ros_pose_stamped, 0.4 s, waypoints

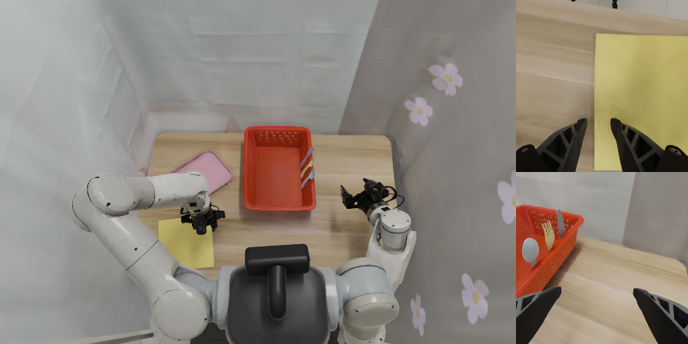R 357 -307 156, 80 20 -56, 25 -97 1, 82. L 261 210 50, -26 -2 -97, -6 100 0, 27. Camera -32 34 1228, 39 -1 -92, -6 -100 -1
right_pose: {position: {x: 0.3572, y: -0.3072, z: 0.1563}, orientation: {x: -0.876, y: -0.114, z: -0.465, w: 0.055}}
right_gripper: {position: 0.0824}
left_pose: {position: {x: 0.2606, y: 0.2100, z: 0.0496}, orientation: {x: 0.032, y: -0.991, z: 0.006, w: 0.131}}
left_gripper: {position: 0.0273}

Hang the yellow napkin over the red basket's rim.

left_pose: {position: {x: 0.2637, y: 0.2084, z: 0.0125}, orientation: {x: 0.035, y: -0.990, z: 0.006, w: 0.133}}
left_gripper: {position: 0.0325}
